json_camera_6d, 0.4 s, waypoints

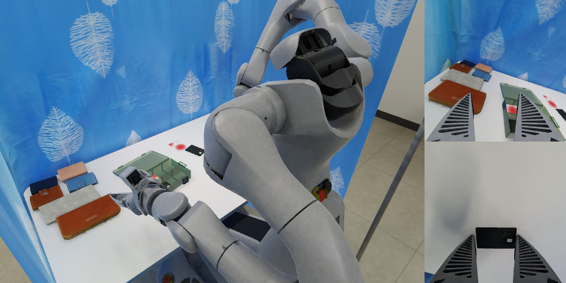R 158 42 1249, 11 68 72, -89 -26 39, 84. L -265 133 864, -59 -7 81, 65 -64 42, 94. Camera 756, 0 -83 -56
{"right": {"position": [0.158, 0.042, 1.249], "rotation": [-0.450, 0.682, -0.576, -0.886, -0.259, 0.386], "gripper": 0.084}, "left": {"position": [-0.265, 0.133, 0.864], "rotation": [-0.487, -0.765, -0.420, 0.646, -0.640, 0.416], "gripper": 0.094}}

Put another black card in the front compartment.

{"right": {"position": [0.157, 0.041, 1.250], "rotation": [-0.449, 0.685, -0.573, -0.887, -0.264, 0.380], "gripper": 0.076}, "left": {"position": [-0.265, 0.133, 0.864], "rotation": [-0.487, -0.765, -0.420, 0.647, -0.640, 0.416], "gripper": 0.095}}
